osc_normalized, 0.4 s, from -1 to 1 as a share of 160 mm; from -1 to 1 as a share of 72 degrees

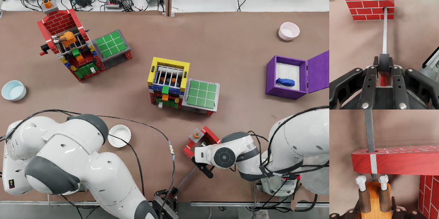R 53 -199 33, 16 -6 -98, 69 72 7, 45. L -136 -16 39, 59 -52 -62, -68 -73 -4, 19. Camera -68 31 1063, 32 0 -95, 1 -100 0

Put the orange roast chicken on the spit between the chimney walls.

[0.000, 0.000, 0.000, 0.000, 0.000, 0.000, 0.89, 0.031, -0.029, -0.003, -0.003, -0.004, 0.003, 1.00]
